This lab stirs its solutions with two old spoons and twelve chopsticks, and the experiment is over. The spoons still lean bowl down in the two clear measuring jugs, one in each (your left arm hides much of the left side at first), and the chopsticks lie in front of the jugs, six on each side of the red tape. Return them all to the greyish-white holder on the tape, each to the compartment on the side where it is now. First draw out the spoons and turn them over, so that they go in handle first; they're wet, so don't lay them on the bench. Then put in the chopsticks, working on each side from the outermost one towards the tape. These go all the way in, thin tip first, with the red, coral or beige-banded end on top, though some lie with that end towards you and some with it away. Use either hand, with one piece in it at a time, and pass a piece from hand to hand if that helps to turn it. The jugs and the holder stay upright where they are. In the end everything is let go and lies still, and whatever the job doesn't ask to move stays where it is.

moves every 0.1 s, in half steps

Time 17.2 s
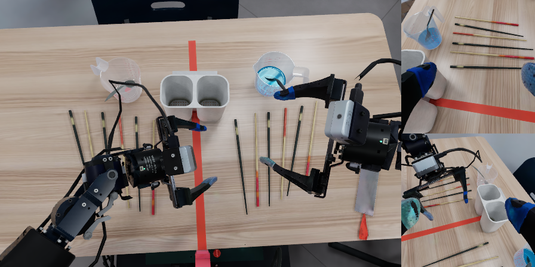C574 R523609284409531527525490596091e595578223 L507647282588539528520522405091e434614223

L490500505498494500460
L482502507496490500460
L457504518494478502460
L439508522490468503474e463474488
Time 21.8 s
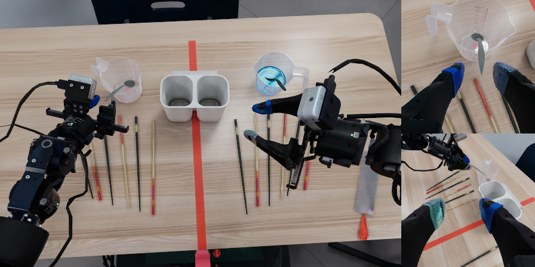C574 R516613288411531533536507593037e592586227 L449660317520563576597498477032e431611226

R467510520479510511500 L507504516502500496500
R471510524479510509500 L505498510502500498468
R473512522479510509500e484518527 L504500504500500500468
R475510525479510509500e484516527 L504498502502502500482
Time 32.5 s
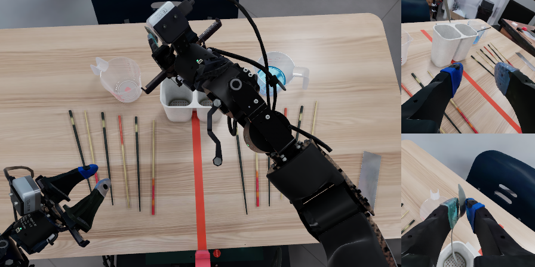C574 R478619330438536569571489570007e546609253 L459634272572509569567466435035e413587203

R502506500e510494505 L500496502
R504504500
R506498504
R504500502
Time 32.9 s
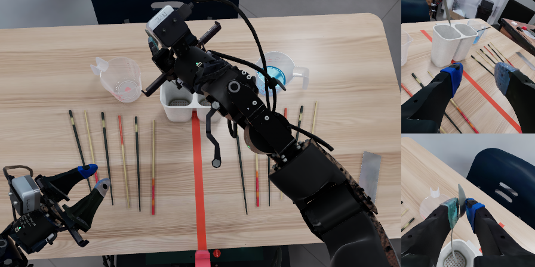C574 R478620330438537569571488570007e547608254 L459633272572509569567466434035e413587203

hold
hold
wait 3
R502514498
R504528496
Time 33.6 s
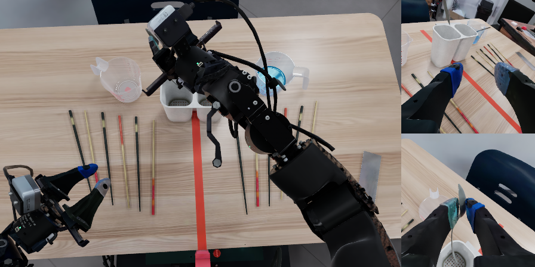C574 R478620330438536570571488569007e547608253 L459633272572509569567466434035e413587203

R506556492498500502494
R509578488
R509572488494502498494
R507570488494500498494
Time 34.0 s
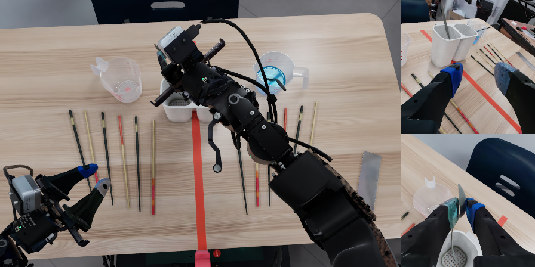C574 R481632329439536570572490568007e547611251 L459633272572509569567466434035e413587203

R505572488496500502494
R505568488
R501572484
R499568486
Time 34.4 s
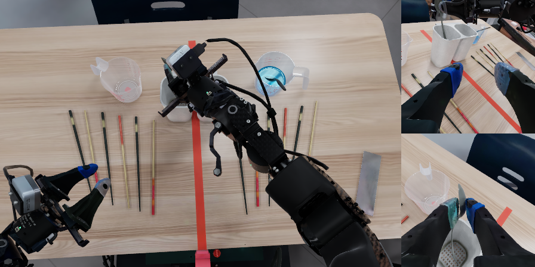C574 R483644329439536571573490568007e546612249 L459633272572509569567466434035e413587203

R499554490
R497538490
R492516494498498500520
R490506493498498500520
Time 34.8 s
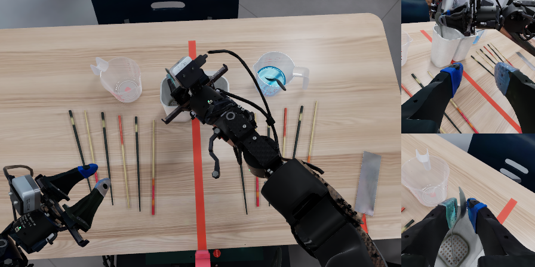C574 R483650327439537570573491568017e544613248 L459633272572509569567466434035e413587203

R492502494500498500515
R494504496
R503496488
R509486481e535502492
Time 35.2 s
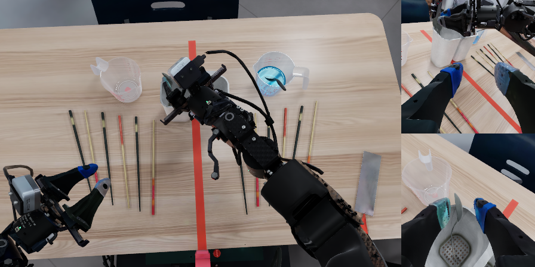C574 R482649326438537570572491568025e546613248 L459633272572509569567466434035e413587203

R530472470498502502507e559504481
R554474465496506498507
R544482475496506498500
R553494483494512498500
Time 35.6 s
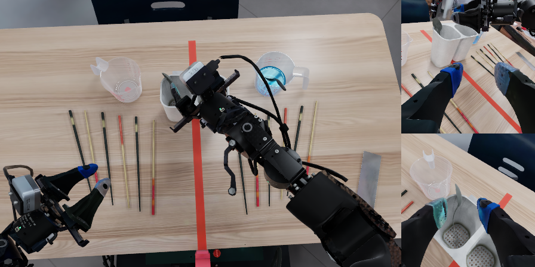C574 R489644321441538571574492566032e556614244 L459633272572509569567466434035e413587203

R567500488490520497500
R567502488490518497500
R567504488490518497500
R575506490488522497500
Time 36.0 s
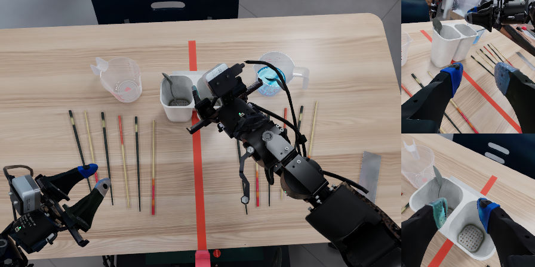C574 R502644319451544575582495557032e562614239 L459633272572509569567466434035e413587203

R573508490490522497500
R573506490490522495500
R575508486488522495500
R569504490488520497500
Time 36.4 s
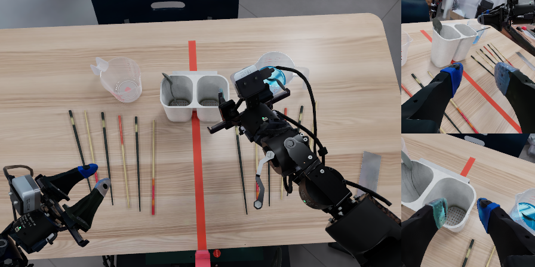C574 R515645317463551578590497544032e569612235 L459633272572509569567466434035e413587203

R571506488488522497500
R575506488488524497500
R571506488490520495500
R571510492488520495500
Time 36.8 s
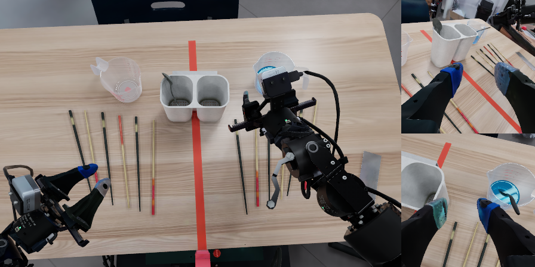C574 R529647315476558578595498531032e573611231 L459633272572509569567466434035e413587203

R568516494488522497500
R564516496490520497500
R540512494494512498500
R532514500494510498500
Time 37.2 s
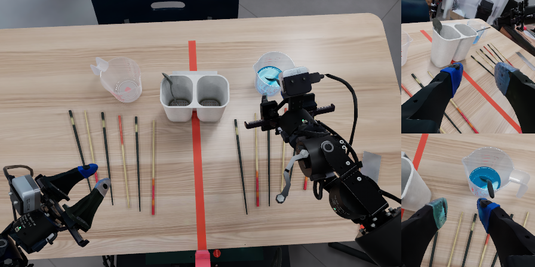C574 R538649315485562577598498521032e576609229 L459633272572509569567466434035e413587203

R530518504494510498500
R530518506494510498500
R524514505496508500500
R518512503496508500500
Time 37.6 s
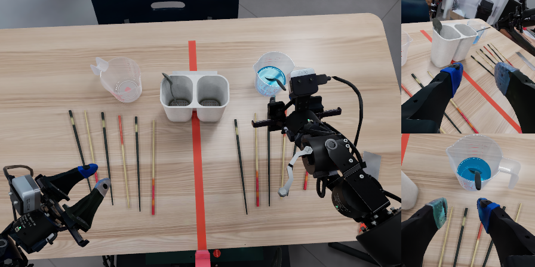C574 R543653315490565575599497515032e576609229 L459633272572509569567466434035e413587203

R516510503496506500500
R514508505498506502500
R514508505498506502500
R512508505
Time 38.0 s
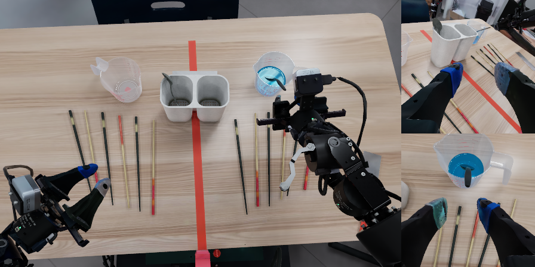C574 R546655315493567574599497511032e575609230 L459633272572509569567466434035e413587203

R508506504498504500500
R504502502
hold
hold
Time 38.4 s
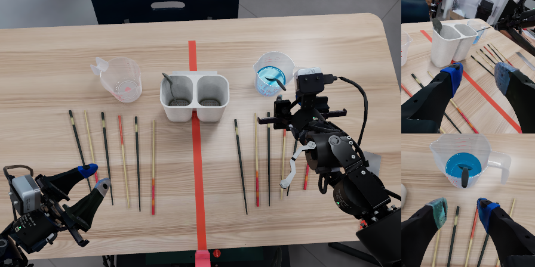C574 R547655316494567574599497510032e575610230 L459633272572509569567466434035e413587203

hold
R498504506 L504502504500498498500
R497508512 L508504508498498498500
R499516522500500504500 L519508517494496496500
R496524530498500504500 L527508524494496494500
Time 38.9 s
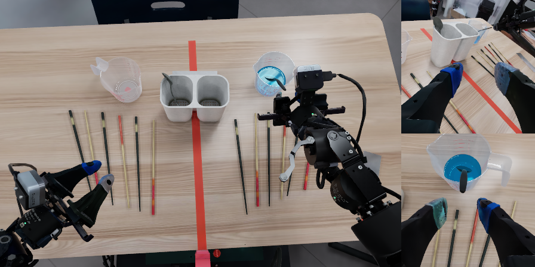C574 R548657318494568573600498509032e573610232 L461634274571510570568463436035e414589203

R498526532498502504500 L534506528492496492500
R494524532 L534506530490496491500
R495516522500502504500 L536502530491496489500
R495510514 L534498532491494489500
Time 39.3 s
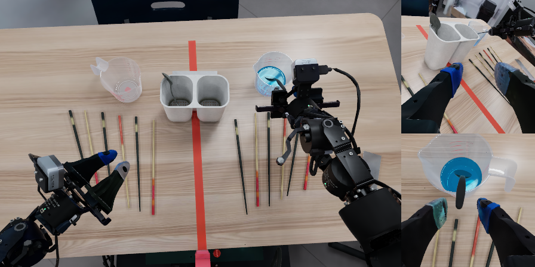C574 R547661323494568573600501508032e569612236 L467636280569511571567455441035e416595205

R496504508500500502468 L534496530490494491500e505516522
R498502504500500500468 L534494530490496491500e505512524
R496500502500498500482 L534492528488498491500
R498500502500498500491 L530490530488496491500
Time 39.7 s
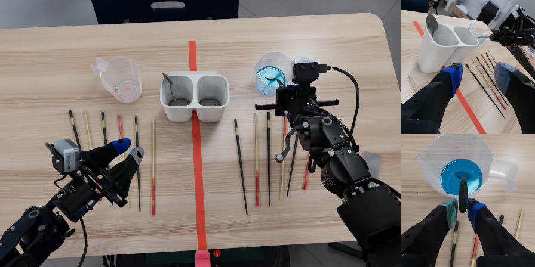C574 R547662324494568573600501508009e568612237 L473635285567513573567447448035e417598208

R498492500500498500491 L531490526488498491500
R498484498500500500491 L531490526488498493500
R498458496 L529488526488496493500
R504438492504500500492 L531488526488496491500
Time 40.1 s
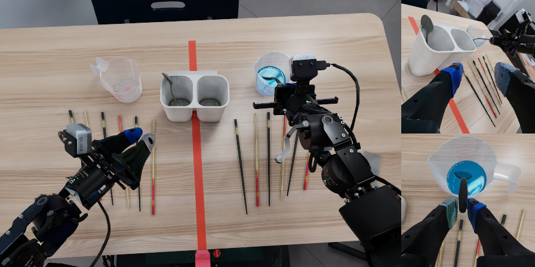C574 R545657324492568573600502509009e570611236 L478634290566517573566439455035e419601211

R507424490514500501491 L527490522488498491500
R507424484518500501491 L525490521490498493500e522528503
R505444482514498501491 L519492517492498496500e522526497
R497452484520494507491 L519488519492496492500
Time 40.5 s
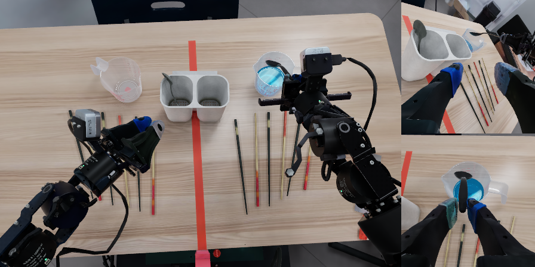C574 R545643322490559580599503510009e575609232 L482632295566519573564434460035e422605212

R489456483527492512491 L523494517486498493500
R481472481531490514491 L525488521486498491500
R475488481531488516491 L527482524488498491500e532532508
R471500478527486518492 L527484524488498493500e540538506
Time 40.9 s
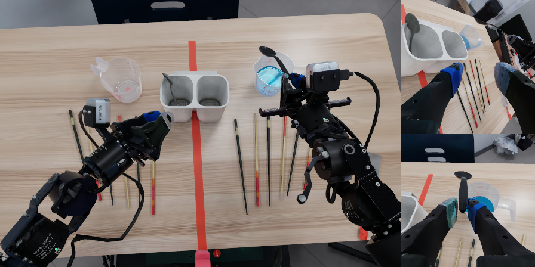C574 R541636319479538590598509519009e577609225 L486630299565524572562428468035e426609215

R471502478527486520492 L525482523489496489500
R471504476527488520492 L525488519486496491500
R473506474527488520492 L525486523486496491500
R472504472529486520492 L525482523488498491500e541528516
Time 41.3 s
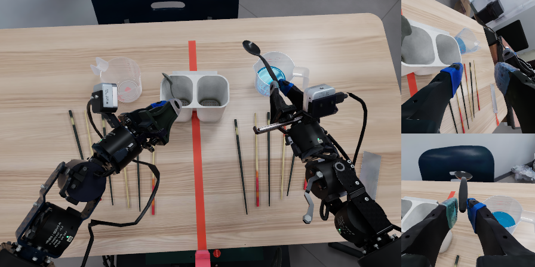C574 R535635315466513593593517532009e575612220 L490628302565528571559422477035e431613218

R472504472529486520492 L525482521488500491500e547530515
R470506470527486518492 L521482523488496491500
R470504470525486517492 L521488521486496491500
R470500468527486520492 L519484525488498491500
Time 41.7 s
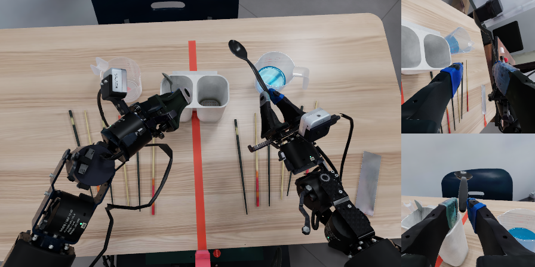C574 R529634310457489589587520545009e571615219 L494626306565531569555418485035e438617221

R470498468527486522492 L519486523486498493500e545518525
R472500470525486519492 L519486521486498493500e551520519
R475496477521488515492 L519482519490496491500
R481496481517492511492 L515490513492498494500
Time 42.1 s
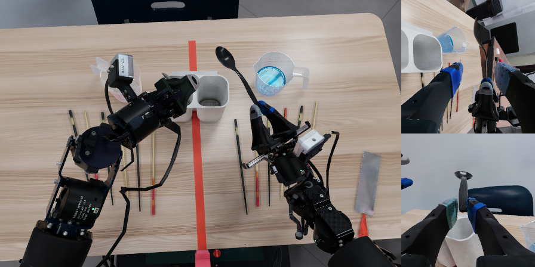C574 R525633304452469582580522556009e566618220 L497623310566533567551414492035e445619225

R489496489510494507492 L506494508
R490498491508496506492 L504498506494500498500e534510504
R490494491510496507492 L504498506494498498500e542512502
R487496487510494509492 L510496509494496496500
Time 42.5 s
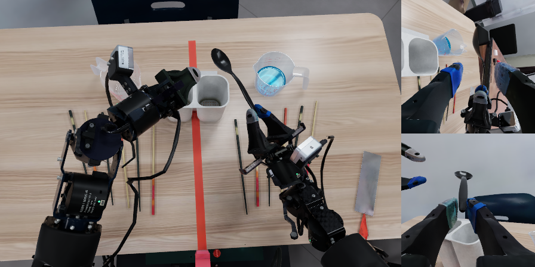C574 R523633302451462579578521559009e564618221 L497621311566534567551414494035e449620227

R487496487510492509492 L512500507492500496500
R489496489510494507492 L508500506494500498500
R490496491510496505492 L506496506496498498500e528504506
R492498496506496504492 L504498504e526506502
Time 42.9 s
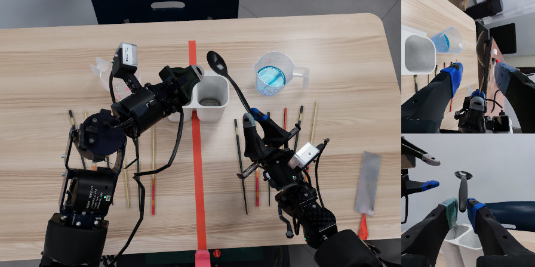C574 R521632300450454574575521563009e562619223 L499621312566535566549413497035e452621228

R496500498
L502506500
L498506500
L498504500
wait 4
L504504504
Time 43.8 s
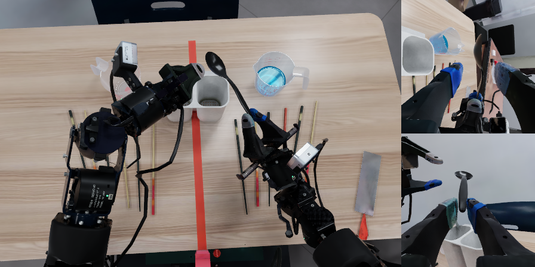C574 R521632300450454573574521564009e561619224 L499621313566535566548413498035e454621229

L507506510
L517508519502500502500
L521506525506500504500
L523504521506500502500
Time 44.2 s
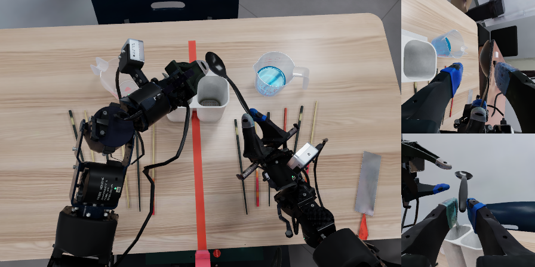C574 R521632299450454573574521564009e561619224 L501624316565536567550413499035e456621231

L519502519
L515502515504500502500
L513500513
L513500513
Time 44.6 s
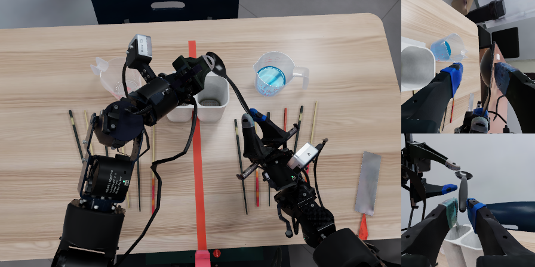C574 R521632299450454573574521564009e561619224 L504625319564536568551414498035e458620233

L511500511
L510500509
L508498506504500502500
L506498504504500502465
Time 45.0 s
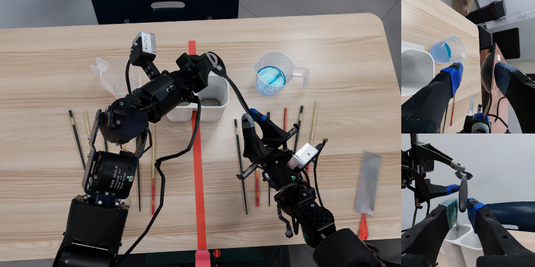C574 R521632299450454573574521564009e561619224 L505626320564536568551414497028e459620234

L504496502502500500465
L504498502502500500478
L502500502500500500492
L502500502500500500493e490496505
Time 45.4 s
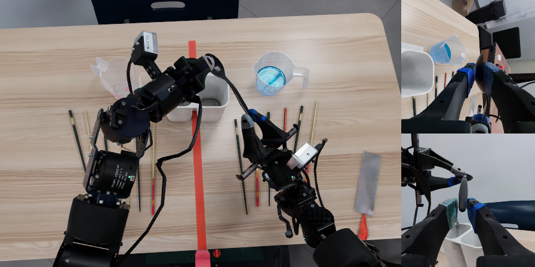C574 R521632299449454573574521564009e561619224 L505626320564536568552415497008e459620234

L504498504502500500493e490496505
hold
hold
hold
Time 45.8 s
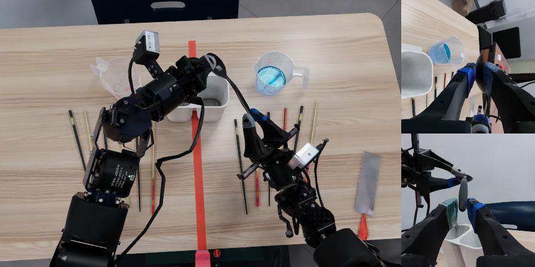C574 R521632300450454573574521564009e561619224 L506626321564536568552415496008e458619235

hold
R498500500500500500514
R498500500500500500514
R498502500498500498511
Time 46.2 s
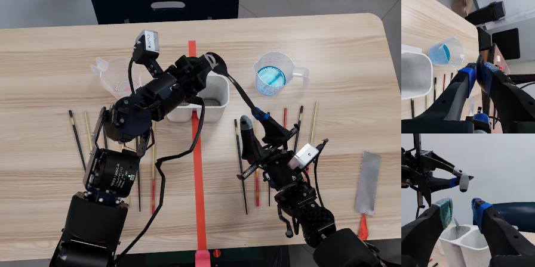C574 R521632299449454573574521564021e561619224 L506625321564535569552414496006e458619235

L500500498500502500495
L500500498500502500495
L498502498500500500495
L500502498
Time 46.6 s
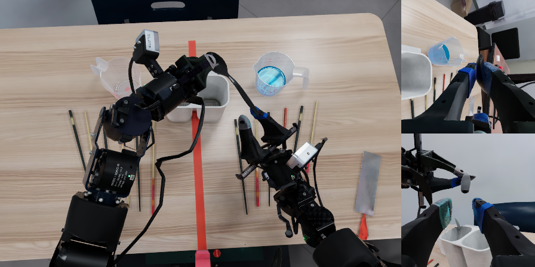C574 R520631299449454573573521565022e562619223 L506625321564535568551414496006e458619235

R506506492
R513512485
R524526469496502498500 L500498502502502504495
R534540460492504496500 L502498502506504506495
R538550464482510491500 L506494504515508515495
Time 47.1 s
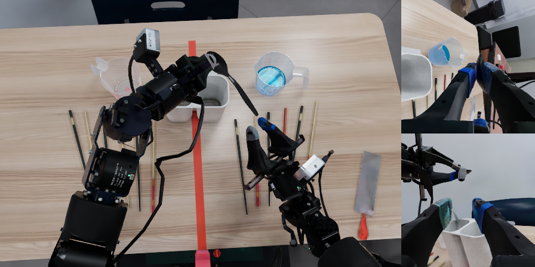C574 R525636294451456576575523562022e563619220 L506625321564535568554416492006e457619235

R538554472475516486500 L508492508521512521495
R539550478471520486500 L507490510523512523495
R539550480469520486500 L505488512525512525495
R539548480469518486500 L507488510525514525495
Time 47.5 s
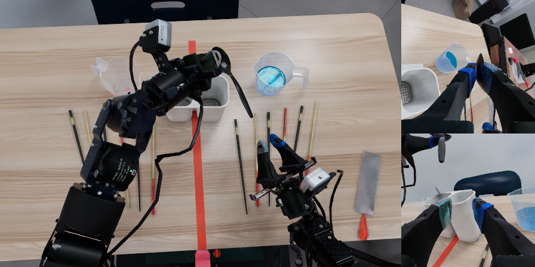C574 R532647291459478588585527546022e567617212 L508623322566534567565428474006e455617238

R539546480469518486500 L505488512525514525495
R541546482469520484500 L505490512527512526495e477480523
R539544480469520484500 L505488512527512526495e477480523
R539542480469518486500 L503490510526514528495
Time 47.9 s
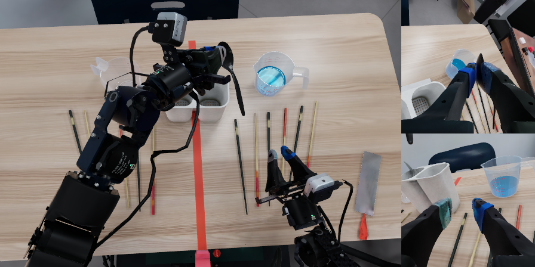C574 R540656288471502596593526528022e570614205 L510621324566534567572447456006e452614242

R539542480469518486500 L503486512526512528495
R541540480471518486500 L505488512525512525495
R539540480471518486500 L507488512525514525495
R539540480469518486500 L505490512527514526495
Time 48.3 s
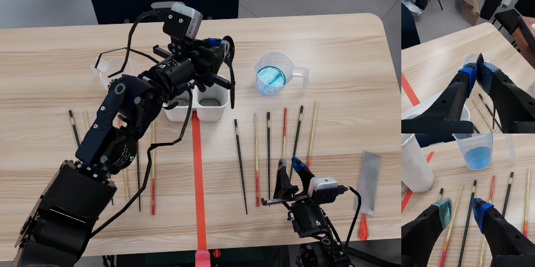C574 R547665284485525596597521510022e572612201 L512619326567534566574469441006e450611246

R539538478469518486500 L505492510527514526495
R541536478469520488500 L505498510525512525495
R539534478469520488500 L505500510525512525495
R523518489482510493500 L504500506515508515495
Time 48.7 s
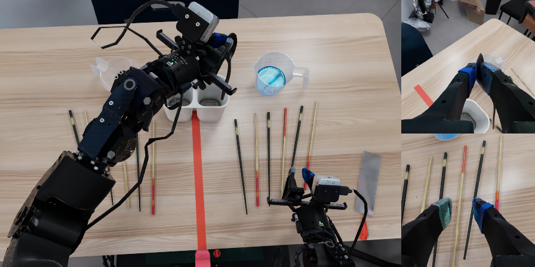C574 R554672280499545590599514494022e573610199 L513618327567534566572490431006e449608248

R521514489486508493500 L502506506513506513495
R527520488481512491500 L502510504515508513495
R527520486481512491500 L502512504513508515495
R514508495490506495500 L500508504508504508495
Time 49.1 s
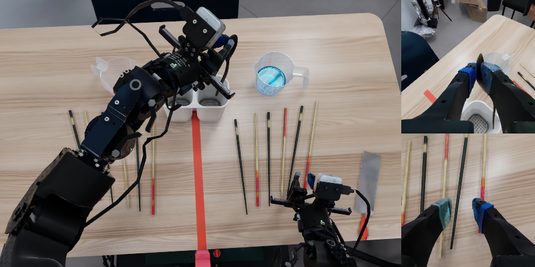C574 R559676278508555583599507486022e573610199 L514620328568534565568503427006e449607249

R512508495492504496500 L500506504508502506495
R514508495490506495500 L500508502508502506495
R516508495490506495500 L502508500506504506495
R514506495492506496500 L502508500506504506495
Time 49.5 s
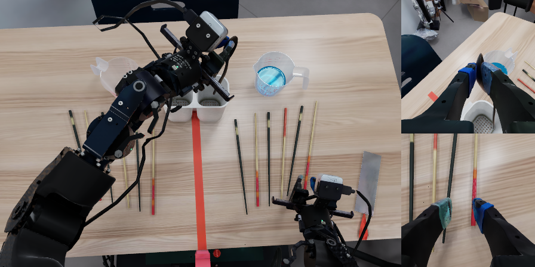C574 R561678276512561579598503482022e574610199 L514621328568534565567509426006e449607249

R514508495492506496500 L500506502506502506495
R512508495492506498500 L500508502506502504495
R510506499492504498500 L500506502506504504495
R506502500 L500506500
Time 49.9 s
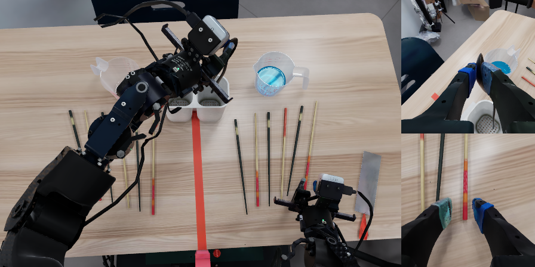C574 R563680274516565574598500479022e574610199 L514622328568534565565514425006e449607249

R504496504e492504494
R502496502e492504492
hold
R496502496
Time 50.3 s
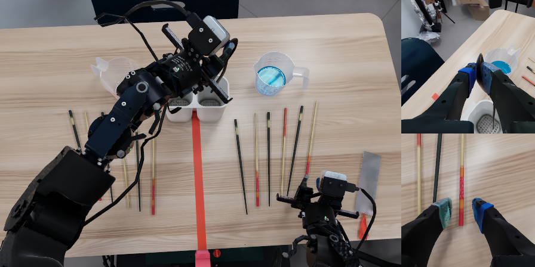C574 R565679276517564575598499478022e573610199 L514622328568534565565514425006e449607250

R496502498
hold
L498512502
R498504500 L496526500500500498495
R500508500 L492552498498500496495
